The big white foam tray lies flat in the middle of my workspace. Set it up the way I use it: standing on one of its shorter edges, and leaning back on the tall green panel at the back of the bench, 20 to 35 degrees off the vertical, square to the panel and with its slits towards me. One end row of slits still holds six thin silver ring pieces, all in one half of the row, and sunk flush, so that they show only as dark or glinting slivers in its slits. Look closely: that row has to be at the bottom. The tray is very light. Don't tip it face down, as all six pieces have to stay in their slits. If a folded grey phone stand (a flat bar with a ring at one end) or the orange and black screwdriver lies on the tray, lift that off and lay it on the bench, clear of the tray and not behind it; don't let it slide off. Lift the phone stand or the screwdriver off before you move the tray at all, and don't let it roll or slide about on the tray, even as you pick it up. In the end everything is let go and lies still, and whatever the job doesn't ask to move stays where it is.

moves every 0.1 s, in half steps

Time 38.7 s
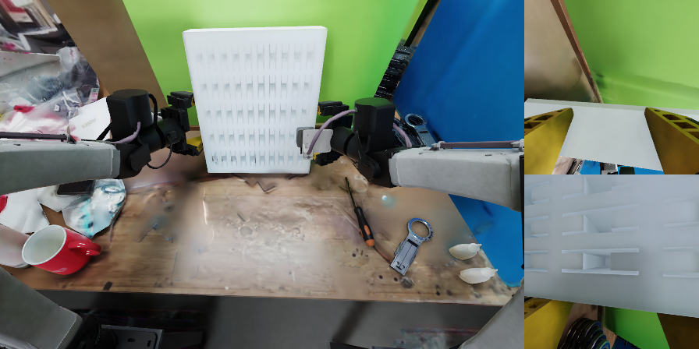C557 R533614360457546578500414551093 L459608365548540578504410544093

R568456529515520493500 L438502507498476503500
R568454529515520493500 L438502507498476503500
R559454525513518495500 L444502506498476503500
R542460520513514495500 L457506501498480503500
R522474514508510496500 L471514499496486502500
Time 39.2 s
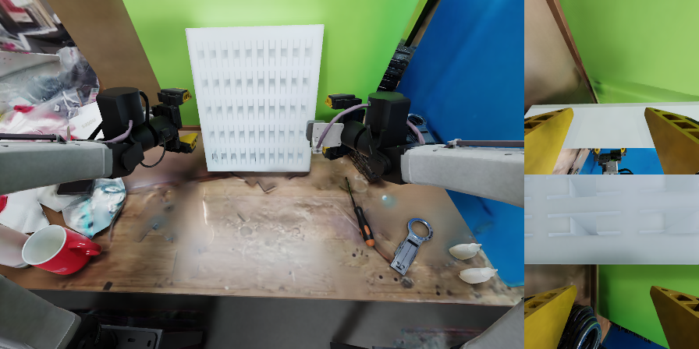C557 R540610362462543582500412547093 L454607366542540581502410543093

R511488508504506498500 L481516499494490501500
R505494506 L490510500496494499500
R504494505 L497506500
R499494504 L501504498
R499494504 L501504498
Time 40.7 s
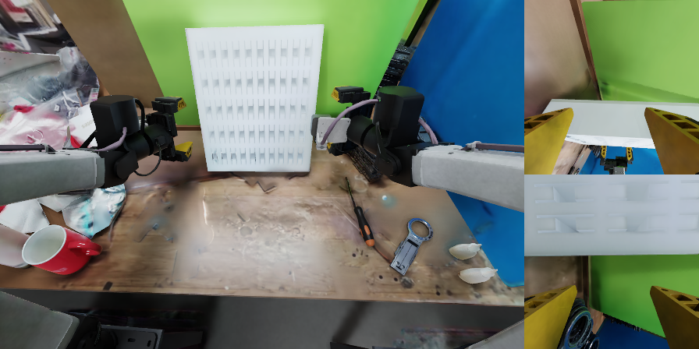C557 R542602359464539585501409542093 L451608359539544581500412547093

R504498426493500500500 L494452447507500500500
R503506434491500499500 L495462452
R502516440488500499500 L496476458
R498520444488500499500 L496480460
R495518452491500499500 L498478469
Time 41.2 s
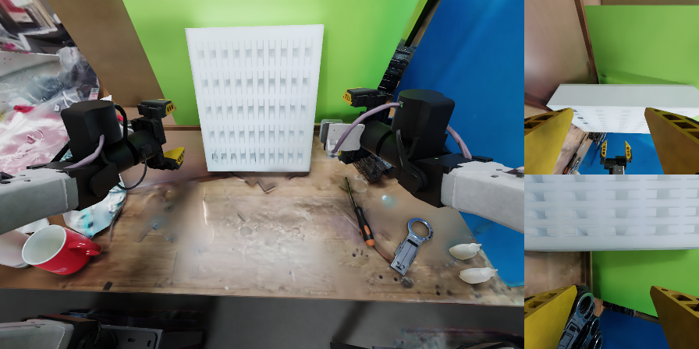C557 R544596349465538585501409541093 L449601349539542582500411545093

R494524457490498500500 L500480476
R494530464490498500500 L500488483
R493532468490498500500 L500490486
R493532468488498499500 L500492486
R492530467488498499500 L500490486
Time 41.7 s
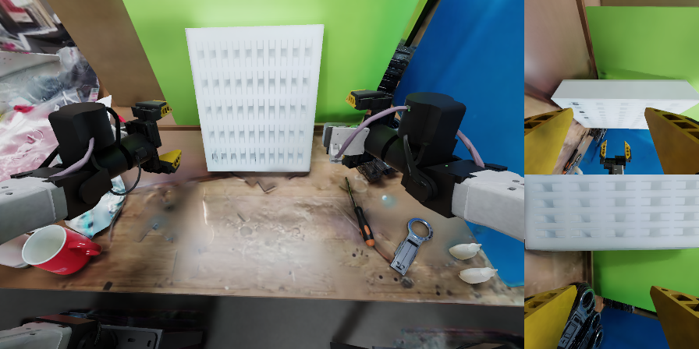C557 R545595346465538585501409541093 L449599346539542582500411545093

R493526465490498500500 L502488484
R493528468490498500500 L500488486
R493534473490500500500 L501492491
R491536479488500499500 L502494494
R491538481488498499500 L502498497
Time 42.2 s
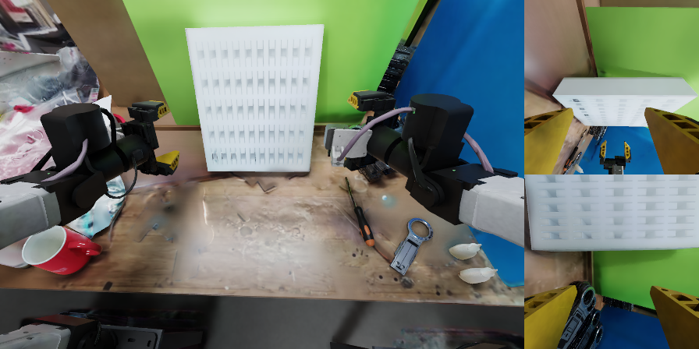C557 R545593343465538586502409541093 L449598344539541582500411545093

R493536483488498499500
R492534484490498500500
R492534484491498499500
R493530485493498500500
R496520492
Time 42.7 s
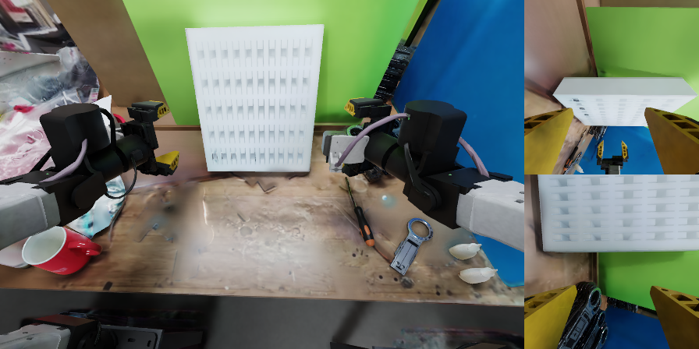C557 R544597341465541584501410544093 L449598344539541582500411545093

R498510496
R498504499
R498504499
hold
hold
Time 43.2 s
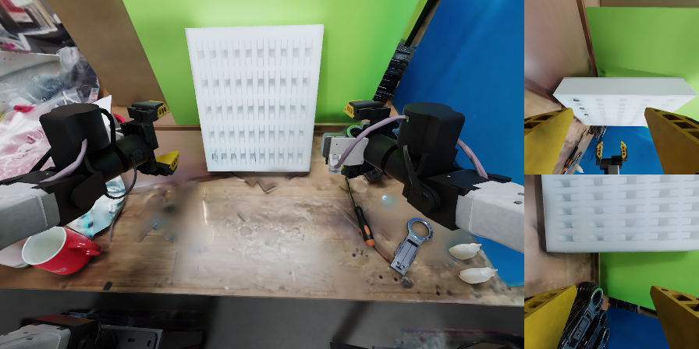C557 R544598341464542584501411545093 L449598344539541582500411545093

hold
hold
hold
hold
hold
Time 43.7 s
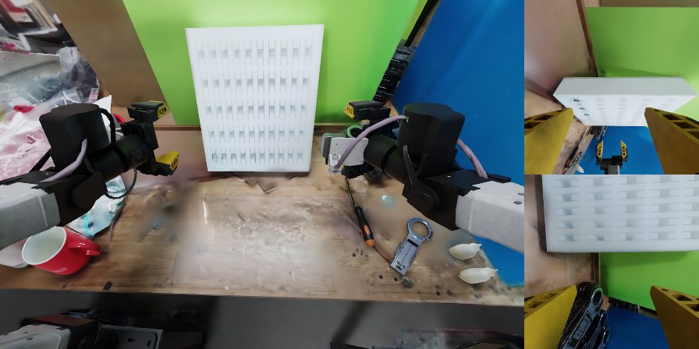C557 R544598341464542584501411545093 L449598344539541582500411545093

hold
hold
hold
hold
hold
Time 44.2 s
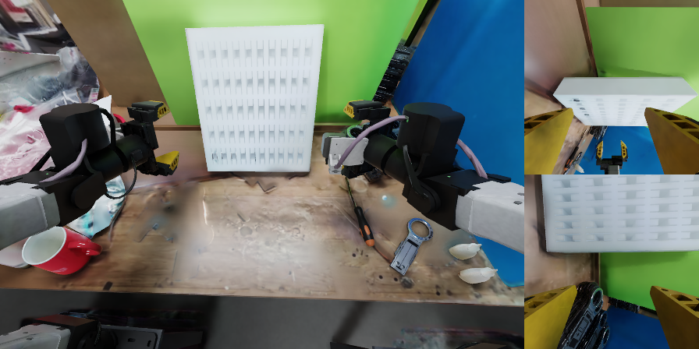C557 R544598341464542584501411545093 L449598344539541582500411545093

done
